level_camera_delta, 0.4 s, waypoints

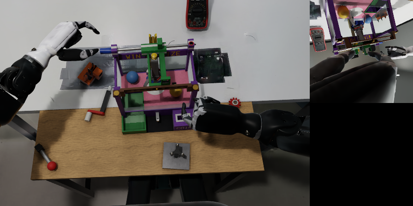R 68 651 284, -53 41 74, -85 -23 -47, 27, tips -6 87 168, -6 138 177, -16 97 119, -34 98 119, -51 98 109. L -173 633 457, 80 57 21, 8 -45 89, 37, tips -14 90 170, -15 150 177, 1 103 122, 22 107 121, 38 110 118. Camera 872, -3 92 40, 100 3 0

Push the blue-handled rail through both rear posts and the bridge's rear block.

R569541488520517499506t500500500i500499500m500500500r500500500 L464539503515510558506t500500500i500500500m500500500
